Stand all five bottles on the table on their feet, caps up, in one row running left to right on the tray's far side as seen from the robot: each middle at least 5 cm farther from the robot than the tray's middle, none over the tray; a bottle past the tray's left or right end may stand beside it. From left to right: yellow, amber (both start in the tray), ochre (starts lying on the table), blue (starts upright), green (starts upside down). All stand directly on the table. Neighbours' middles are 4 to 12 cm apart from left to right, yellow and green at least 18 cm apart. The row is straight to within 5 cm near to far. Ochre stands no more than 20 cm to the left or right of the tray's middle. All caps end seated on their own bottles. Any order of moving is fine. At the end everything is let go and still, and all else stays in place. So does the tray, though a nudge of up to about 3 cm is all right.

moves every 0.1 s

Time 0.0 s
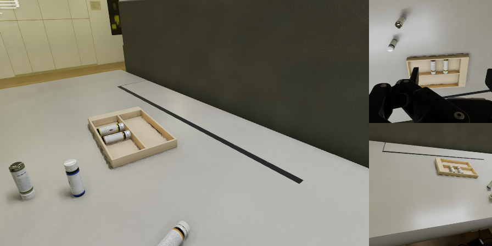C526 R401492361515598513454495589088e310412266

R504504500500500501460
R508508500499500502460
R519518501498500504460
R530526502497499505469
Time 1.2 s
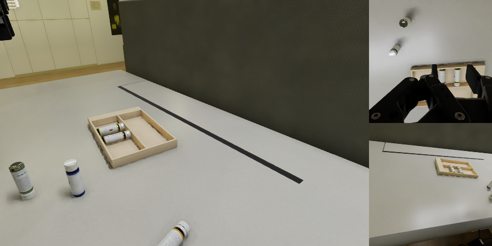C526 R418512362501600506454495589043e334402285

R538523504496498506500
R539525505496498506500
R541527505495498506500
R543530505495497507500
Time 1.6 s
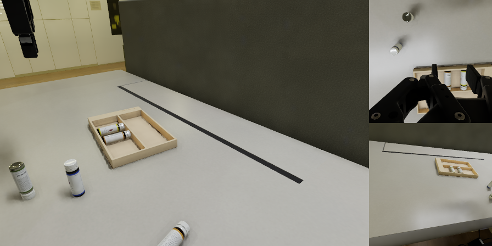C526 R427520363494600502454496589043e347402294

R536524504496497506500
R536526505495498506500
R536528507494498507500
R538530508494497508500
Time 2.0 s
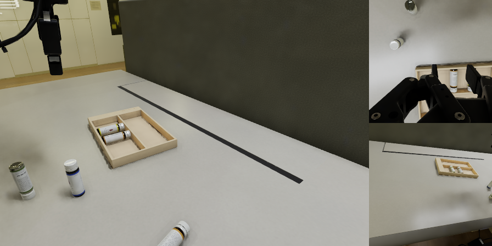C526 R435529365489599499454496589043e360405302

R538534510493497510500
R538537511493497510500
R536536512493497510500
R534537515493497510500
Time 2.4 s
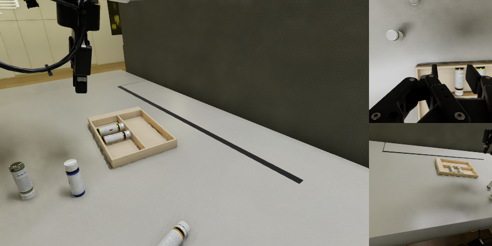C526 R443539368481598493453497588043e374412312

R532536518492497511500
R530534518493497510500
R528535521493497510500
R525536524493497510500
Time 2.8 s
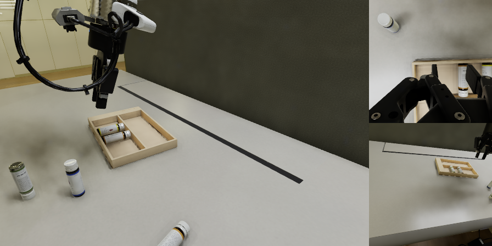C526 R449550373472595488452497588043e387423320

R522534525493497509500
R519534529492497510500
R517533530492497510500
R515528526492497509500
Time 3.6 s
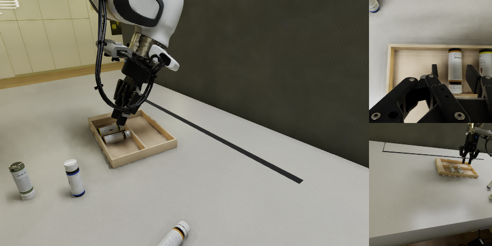C526 R454567386456587477449497586043e402451334

R509511514495500504500
R507508512495500503500
R506506511495500503500
R505505510495500503500
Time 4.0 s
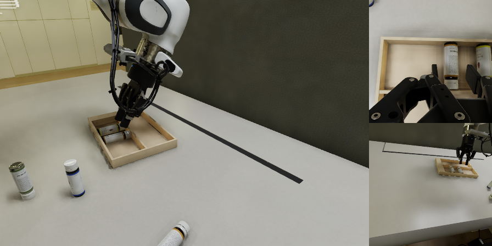C526 R454569390453585474448498586043e404461337

R505505509495500502500
R504505508496500502500
R504506507496500502500
R504503505496500501500
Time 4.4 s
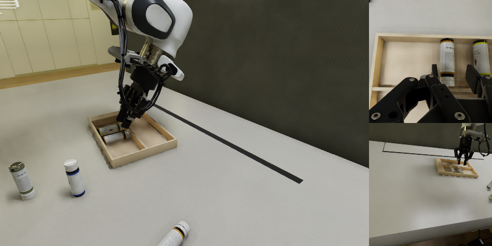C526 R454571392451583472448498586043e405469339

R504502503497500501500
R504500502
R503498501
R502497500
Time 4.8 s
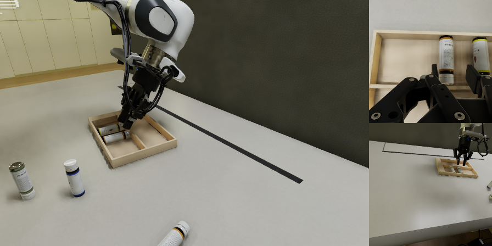C526 R455572392450582472448498585043e406474339

R502497499
R502498500
hold
hold
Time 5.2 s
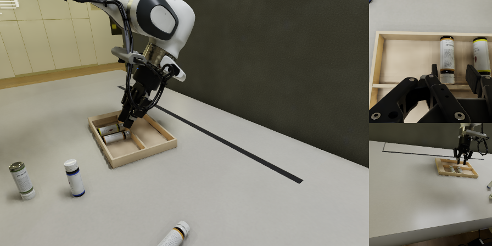C526 R455571392450582471448499586043e406476339

hold
hold
hold
hold
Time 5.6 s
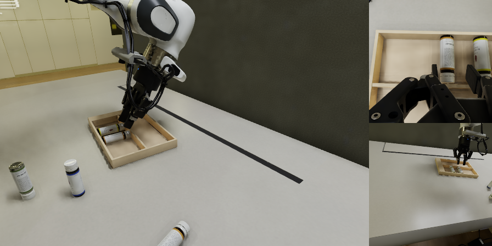C526 R456572393451582470448500586043e406476339

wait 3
R495504497
R492508495
R487515492
R484520490
R483519489
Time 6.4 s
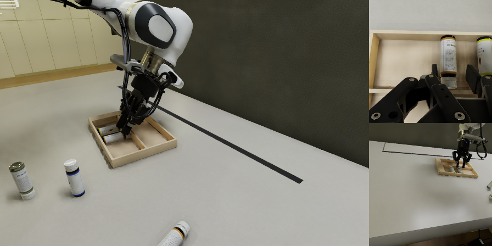C526 R453577391450581470448500586043e406475339

R483515488
R486509490
R489504491
R492501493
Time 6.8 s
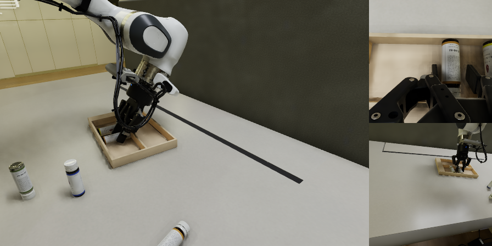C526 R450581389450581470448500586043e405473339

R494499494
R496498496
R497497496
R497497497
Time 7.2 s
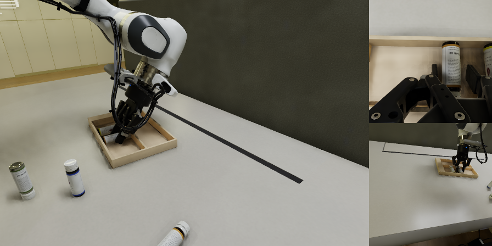C526 R449582389450581469448500586043e405471339

R498497497
R498498497501500498460
R496498496501500499460
R494500494500500500460
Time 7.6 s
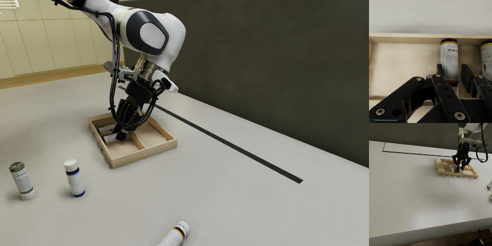C526 R450580390452583471448500586027e405469339

R493503492499500501470
R494505493499500502476
R497504495499500502476
R499504497499500501476
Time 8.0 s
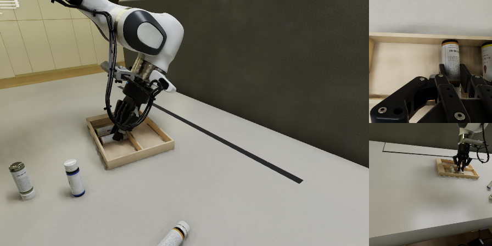C526 R449580389452582471448500586024e404466339

R499504498
R499504498
R499504498
R499504498
R499497498
R499491498
R498473497500499500490
R498456497501498498490
R500447499505494493490
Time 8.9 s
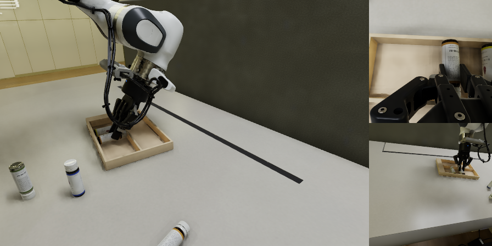C526 R448577388452582470448500585024e404462338

R504443501509490488490
R509455502512486483490
R509469503513484481490
R511480504514483481490
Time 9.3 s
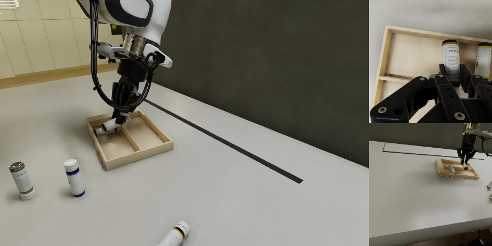C526 R453567389468591475439500579024e399447335

R513487506515483482490
R518488508517482482490
R522487509517482482490
R527485510518483483490
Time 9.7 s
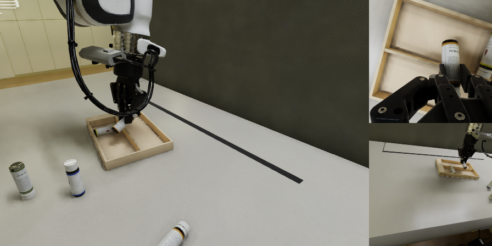C526 R459568391487598486427500568024e395438332

R530484512519483484490
R532484514520483485490
R533484516520483485490
R534484518521483486490
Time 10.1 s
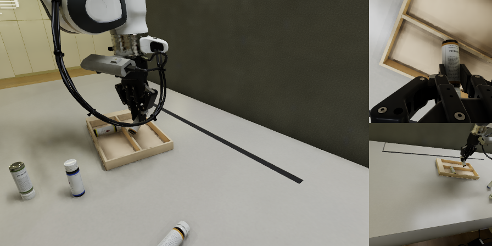C526 R468568393502600504417500556024e396434327

R534484519522483487490
R534483521523483488490
R536484522523484489490
R537486523524484489490
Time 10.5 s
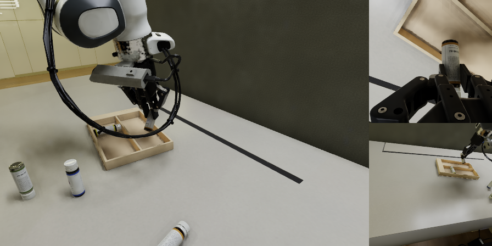C526 R477567395510596525409499540024e402435318

R538489524525484490490
R537490524526485491490
R538489524526485492490
R540488524527486492490
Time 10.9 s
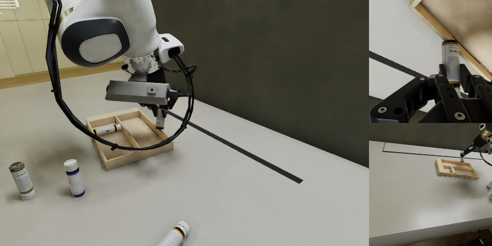C526 R482567398510588546403498524024e412443304

R541488524528486493490
R541489523529487493490
R540491520529488494490
R537499516526489495490
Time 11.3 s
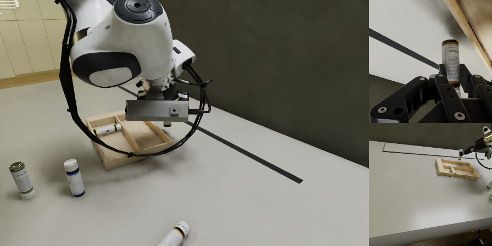C526 R487567402503574567400498508024e421458287

R533506513523491496490
R530509510519493497490
R527505509514496498490
R525503507510498498490
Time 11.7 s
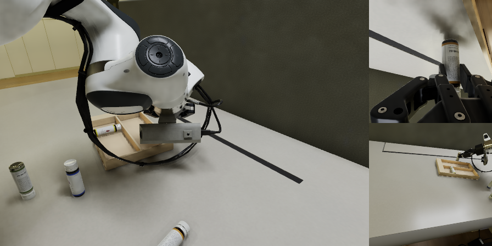C526 R489572404498563578400497499024e424475279

R524500505507499498490
R522498503506499497490
R522499501505500497490
R521501499504500498490
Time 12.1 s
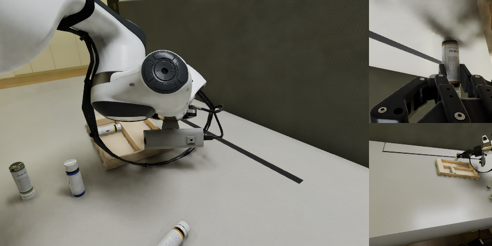C526 R490573406497559581400498498024e424481278

R520503497e501510504
R519506496e501508506
R518505495
R518505495
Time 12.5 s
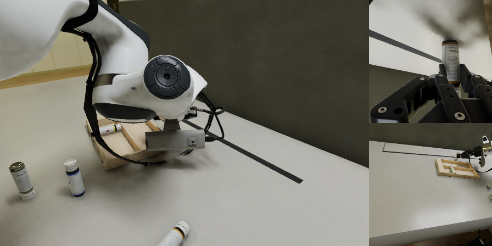C526 R490573406497557582400498497024e424482278

R518505496
R518505496
R518505496
R518505496
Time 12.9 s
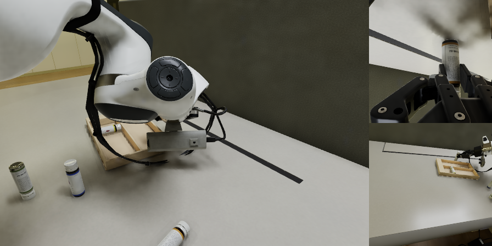C526 R491573406496557582400498497024e424482278

R515505496
R511505497
R506505497
R502505498
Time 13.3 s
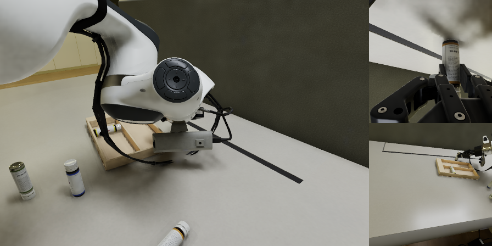C526 R495573406498556583400499498024e425484279

R500505497
R499505497
R498505497
R498505497
R498505497
R498505497
R498505497
R498505497
R498505497
R498503497
R498501497
R498501497498500500514
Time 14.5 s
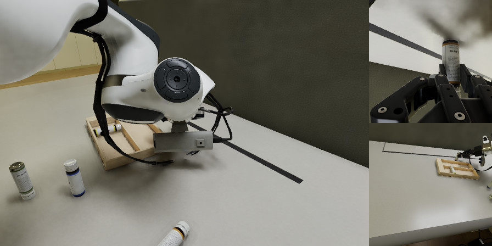C526 R495574406498556583400500498024e425484279

R498501497498500500512
R498501497498500500512
R499498499499500500505
R500491501
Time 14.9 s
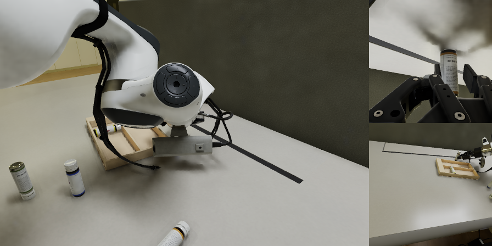C526 R494577405498558582400499498036e425484280

R500489502
R500490502
R499491501
R499493500
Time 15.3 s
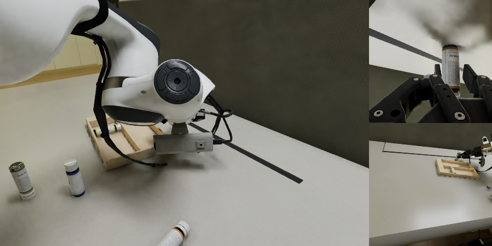C526 R495575406498557582400500498035e425484280

R498496499
R497498499
R496494496500500501516
R497489492500500501516
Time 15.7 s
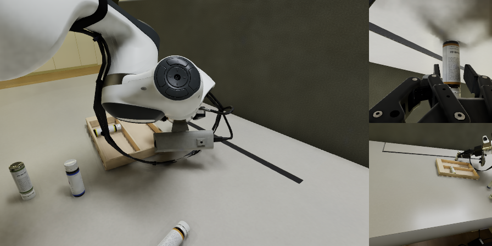C526 R495573406498557582400500497043e425482279

R498473482499499501514
R498459474499498501500
R494453470498490501500
R489454469496483501500
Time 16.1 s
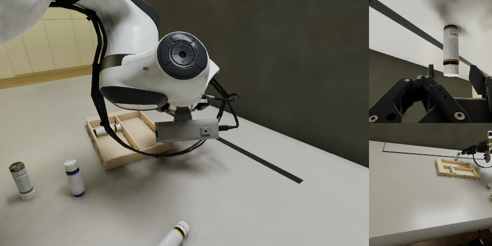C526 R495563401494558582400500493052e424476276

R485468477494478501500
R483481485493474499500
R483494495493472497500
R484502501494472496500
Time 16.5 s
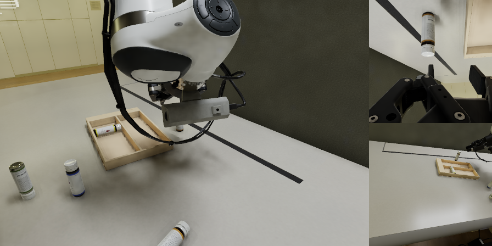C526 R489555396474562574405498469052e423469275

R484506505494472495500
R484509505494472494500
R483510504494471494500
R483510503494471494500
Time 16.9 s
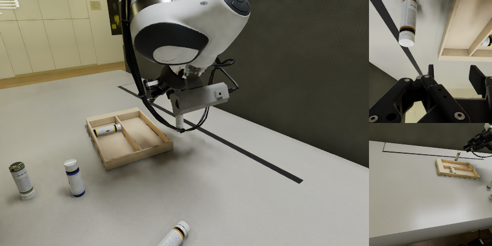C526 R480554399457567561418498443052e424469284

R482510502495471494500
R481511502496472493500
R480512502496472493500
R478512501496471493500e497506538
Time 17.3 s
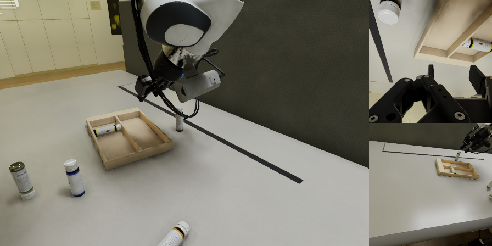C526 R471554401446572544437499423052e423469294

R478512500497471493500
R478511500497471493500
R479510499497471492500
R479509498497471492500
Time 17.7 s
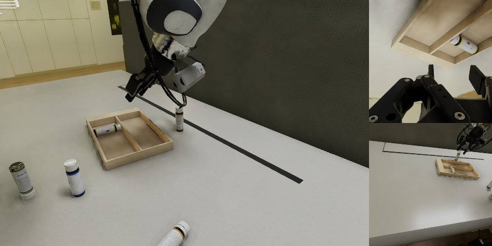C526 R461555404440576526461500408052e422469303

R480509497498471492500
R481509497498470492500
R483509496499470492500
R485509496499470492500
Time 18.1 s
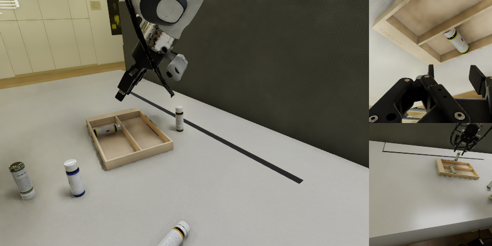C526 R452555405441580507488500401052e420467310

R488509496499470493500
R490508495500470493500
R493509495500471493500e490495523
R495510494501471493500
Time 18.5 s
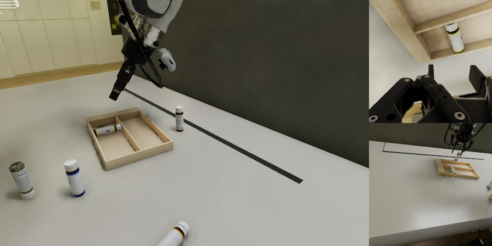C526 R447556406447584492516501401052e417466317

R499519493501471493500
R502525491501473494500
R503529490501477495500
R504529490501482497500
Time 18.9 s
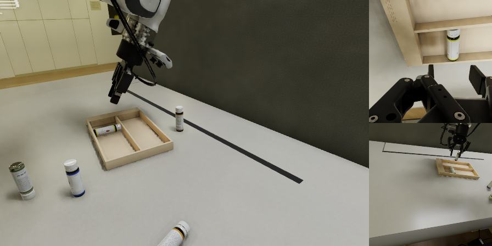C526 R445559406456588481539500408052e415465322

R504527491501485498500
R505525493501488499500
R504524496502489499500
R504524497502490499500
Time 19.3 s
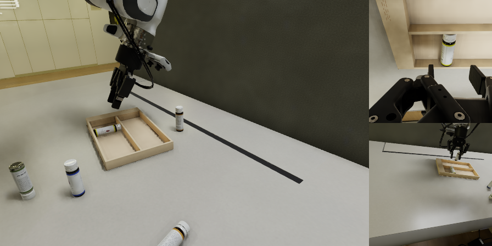C526 R446562405460588476548498412052e414465323

R503522498502492500500
R503524499502494500500
R503525500502496500500
R504524500502496500500
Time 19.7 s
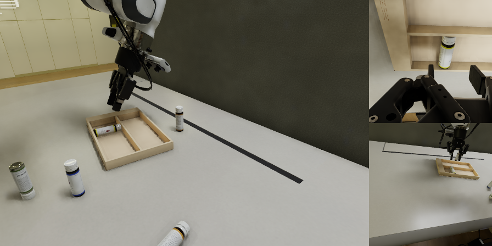C526 R446564404461589475551498414052e414466324

R503521500502497501500e504516499
R503519501502497501500e504515498
R503517502503498501500
R501515503503498502500
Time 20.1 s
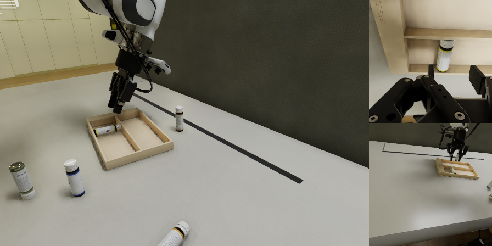C526 R446566404463589473553497415052e414467324

R501514503503499502500
R501513503503499502500
R502510502503500502500
R503505501
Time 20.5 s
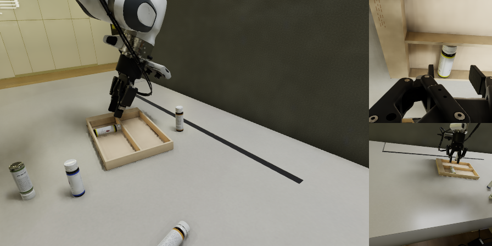C526 R446569404462589475554499416052e415469323

R502501501
R501498501
R500497501
R499498501
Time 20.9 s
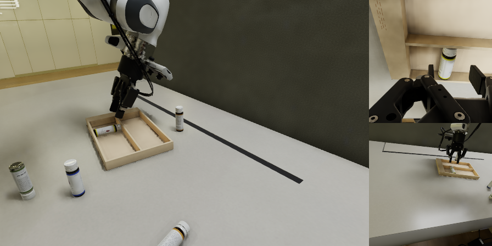C526 R447570405461589477553501415052e416470323

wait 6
R500499498
R501499498
R501499497
R501499497
R497505495
R494511493499502499500
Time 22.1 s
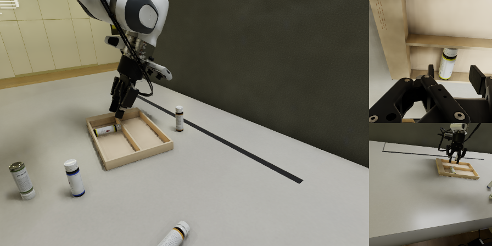C526 R446570404461589476553501415052e416470323

R488520491
R484526489500504499500
R483527489500504500500
R484524489501504500500
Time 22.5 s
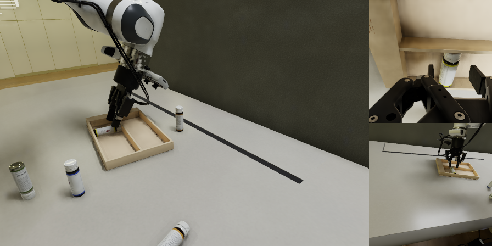C526 R443577402461589475552499415051e416471321

R487519492501503500500
R489514495
R491509498
R493506500
